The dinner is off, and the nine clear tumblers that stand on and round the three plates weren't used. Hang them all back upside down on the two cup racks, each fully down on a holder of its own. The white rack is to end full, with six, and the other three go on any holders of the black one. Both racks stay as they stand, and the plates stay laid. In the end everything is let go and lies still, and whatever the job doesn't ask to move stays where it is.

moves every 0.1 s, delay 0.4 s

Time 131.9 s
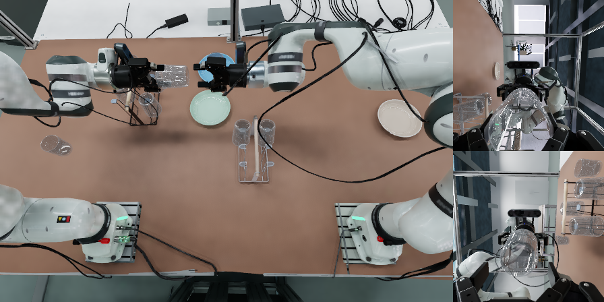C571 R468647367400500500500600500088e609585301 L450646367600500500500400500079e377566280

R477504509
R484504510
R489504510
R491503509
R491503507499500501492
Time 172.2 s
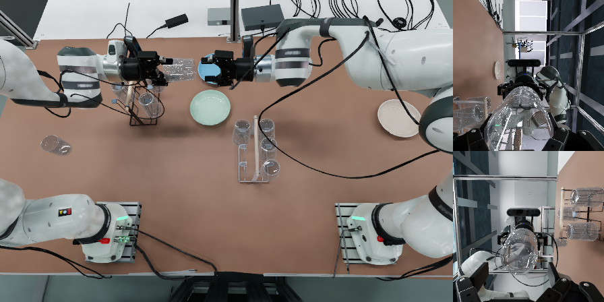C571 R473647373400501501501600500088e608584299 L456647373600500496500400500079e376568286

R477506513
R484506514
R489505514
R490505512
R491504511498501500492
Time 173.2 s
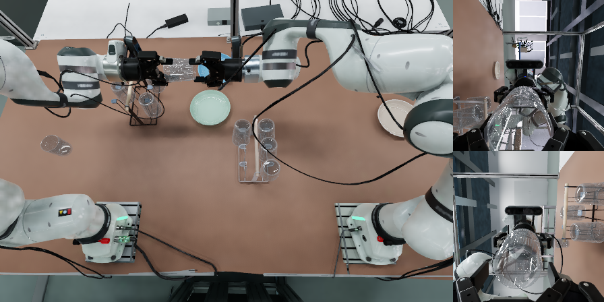C571 R464647372400501501501600500084e604587300 L456647373600500496500400500079e376568286

R502499498500499500479 L501499500
R502499497500499500482 L501498500
R502499497500499500460 L501498500
R502499497500499500460 L501498500
R502499497500499500460 L501498500500501499514
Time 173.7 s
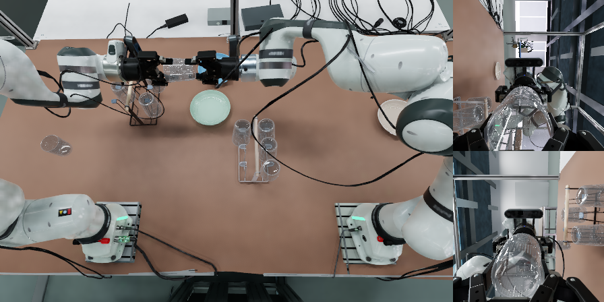C571 R462647374400500501500600499068e602590302 L456647373600501497501400500079e376568286

R502499497 L501498500500501499510
R502499497 L501497500500501499510
R502498497 L501498500500501499507
R505498498501499499490 L494502501
R508499497501498498490 L489503500
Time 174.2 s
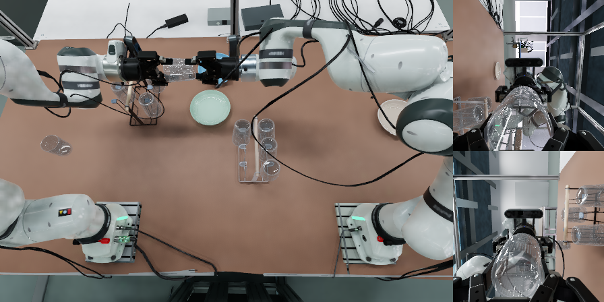C571 R462647374400500501500600499068e602590302 L456647373600501497501400500081e376568286

R516500495501495496490 L474505499500499502500
R522500494500493494490 L459506498
R522501494500494494490 L459506496500500503500
R524501492501493493490 L453508491500500505500
R524501489501492492490 L452511486500500507500
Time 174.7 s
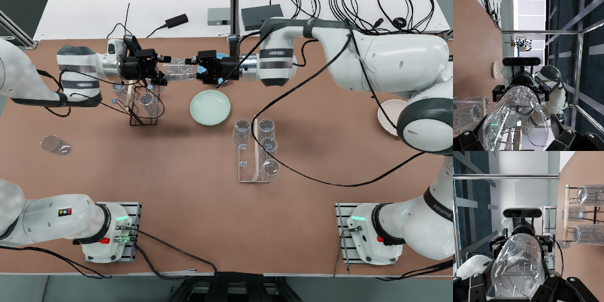C571 R462647374400500500500600499068e603589302 L456645373600500496499400500089e375568286

R523498486501490491490 L451514482500500508500
R522495484501489491490 L450515478499499509500
R520494483502489491490 L449516474499499510500
R519494482502489491490 L450517472499498511500
R518496481503489490490 L451517470499498512500
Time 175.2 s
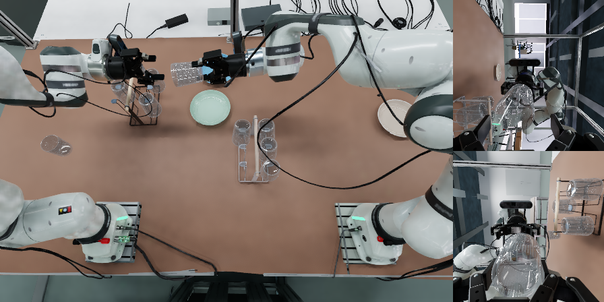C571 R468649372401510490510600500068e606588302 L442646375600501498501400500089e372568286

R517496480503489490490 L452518470500497512500
R516496479503489490490 L452518469500497512500
R515496479503489490490 L452519469499497513500
R514496479504489490490 L452520469499497514500
R513496479504490490490 L453521470499496514500
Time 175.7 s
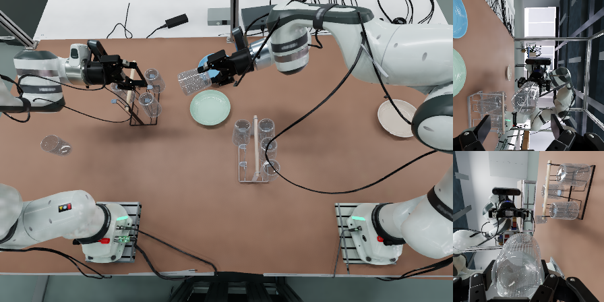C571 R475650367406523476522597505068e608585300 L424650371599510501510400501089e370566281

R512495479505490490490 L453522471499496515500
R511495479505490490490 L453522470499495515500
R510494479505490490490 L453522470499495515500
R510494480506490491490 L453522470499495516500
R510494480506490491490 L453522470498494517500
